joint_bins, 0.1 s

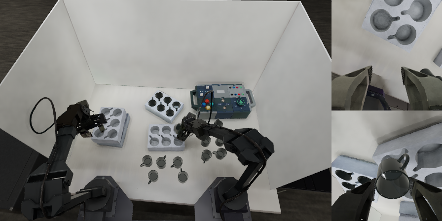R joints 28 9 39 0 16 145, 347 -91 117, 37 24 -90, -85 47 -23, 48. L joints 8 -17 33 -1 72 -16, 262 323 242, 1 -1 -100, 39 -92 1, 46. Camera -104 -24 1030, 53 2 -85, 0 -100 -2

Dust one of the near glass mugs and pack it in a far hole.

128 130 126 129 132 127 135 128 128 128 128 128 128 174
